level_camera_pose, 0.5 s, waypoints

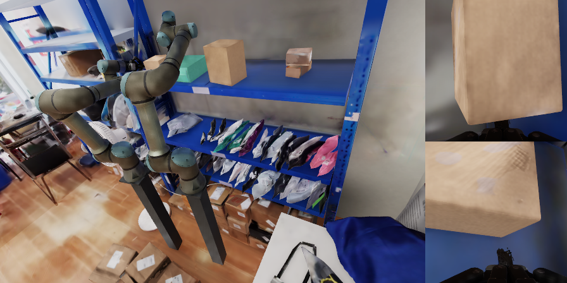R -344 380 1526, -24 85 48, 45 -34 83, 0. L -565 395 1560, 55 34 76, -20 94 -28, 0. Camera 470, -11 59 80, 98 19 0
R414595631476585548545466583000 L359599640555534576480594472000

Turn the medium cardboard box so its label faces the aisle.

L360599639557535575479594472000
